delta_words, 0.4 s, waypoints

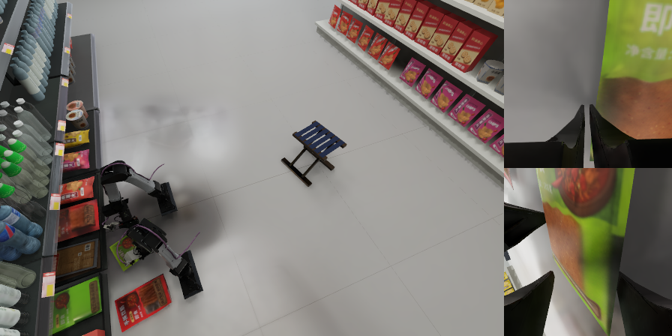R -680 1429 606, 36 59 -72, -37 80 47, 62. L -579 1449 483, -25 96 -13, -71 -9 70, 5. Camera 1386, 0 80 60, 100 0 0

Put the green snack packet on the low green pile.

R right 14 up 30 near 23 tipnear 8 cw 1 tipright 1 close 13 L right 7 away 3 tipaway 0 close 1
